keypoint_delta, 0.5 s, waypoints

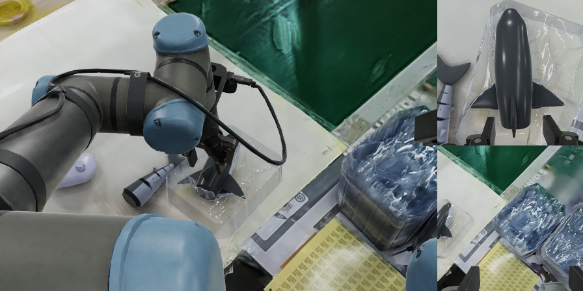R 282 469 329, 5 88 47, 100 0 -10, 87. L -22 791 503, 12 99 -5, 92 -13 -38, 52. Camera 899, 0 82 57, 100 0 0

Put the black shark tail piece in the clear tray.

L500484500495500503504499499
